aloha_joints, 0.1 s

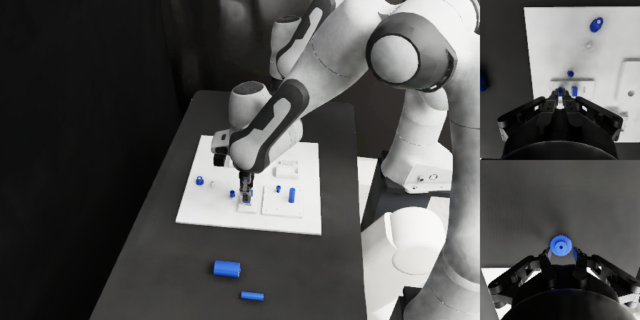R joints 0 9 -22 -151 10 159 12, 388 -423 58, 0 0 -100, -100 -3 0, 50. L joints -31 22 -2 -130 1 152 -81, 450 -42 54, 0 -1 -100, 3 -100 1, 9. Camera 345 798 880, 11 -76 -64, -99 -15 0
[-0.542, 0.380, -0.032, -2.269, 0.020, 2.650, -1.406, 0.10, -0.006, 0.160, -0.385, -2.640, 0.175, 2.781, 0.209, 0.59]

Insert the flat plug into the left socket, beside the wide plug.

[-0.540, 0.370, -0.032, -2.278, 0.019, 2.650, -1.403, 0.00, -0.008, 0.161, -0.385, -2.642, 0.175, 2.786, 0.207, 0.59]
